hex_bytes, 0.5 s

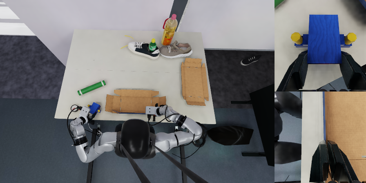R 92 948 167, -59 81 4, 3 -3 100, 2. L -300 964 179, 32 71 63, 89 0 -45, 46. Camera 1000, 2 95 33, 100 -2 0

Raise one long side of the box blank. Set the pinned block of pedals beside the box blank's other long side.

7F478080283C7EE7FAFFF800800800800800800FF1
